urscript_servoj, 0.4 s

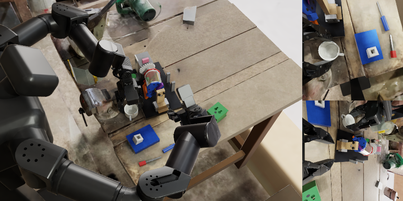R joints -86 -50 96 -86 -48 14 49, 535 -103 102, 10 68 -73, 100 -7 7, 50. L joints -77 33 -89 -118 12 68 -61, 387 27 32, -2 -17 -98, -97 25 -2, 60. Camera 103 -640 1211, 27 47 -84, 87 -49 0
servoj([-1.5096, -0.8673, 1.6786, -1.4945, -0.8392, 0.2455, 0.8509]) # right
rq_move(131) # right
servoj([-1.3480, 0.5680, -1.5529, -2.0591, 0.2064, 1.1863, -1.0610]) # left
rq_move(106) # left

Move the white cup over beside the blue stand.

rq_move(130) # right
servoj([-1.3862, 0.5676, -1.5267, -2.1323, 0.2308, 1.2639, -1.0907]) # left
rq_move(207) # left
